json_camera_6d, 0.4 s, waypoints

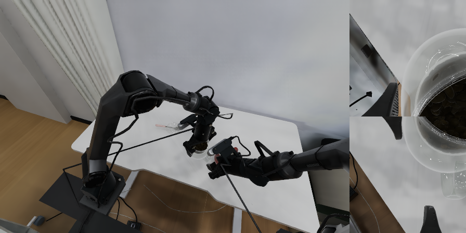R 154 182 633, -35 18 92, 82 -41 39, 46. L 101 128 695, -3 70 71, 76 -45 47, 97. Camera 756, 0 -69 -72
{"right": {"position": [0.154, 0.182, 0.633], "rotation": [-0.452, -0.892, 0.004, 0.821, -0.414, 0.394], "gripper": 0.046}, "left": {"position": [0.101, 0.128, 0.695], "rotation": [-0.652, -0.557, 0.514, 0.757, -0.449, 0.474], "gripper": 0.097}}

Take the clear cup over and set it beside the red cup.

{"right": {"position": [0.139, 0.183, 0.661], "rotation": [-0.450, -0.893, -0.016, 0.816, -0.418, 0.400], "gripper": 0.046}, "left": {"position": [0.102, 0.127, 0.694], "rotation": [-0.670, -0.546, 0.504, 0.742, -0.464, 0.483], "gripper": 0.079}}
